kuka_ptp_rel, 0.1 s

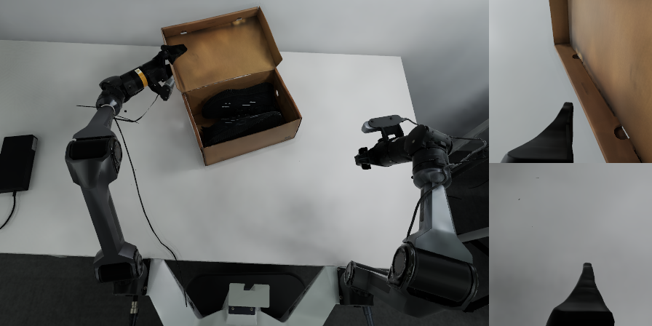R joints -14 78 -62 15 62 -33, 304 -327 170, 30 8 -95, 24 -97 -1, 60. L joints 7 129 -102 80 -54 47, 607 224 186, 73 -67 -15, 15 36 -92, 86. Camera -48 8 882, 41 0 -91, 4 -100 2

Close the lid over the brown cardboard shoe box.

R: GRIP(60.7)
L: PTP_REL {A1 -0.08, A2 -1.31, A3 0.62, A4 1.60, A5 -0.36, A6 2.31}
L: GRIP(86.9)
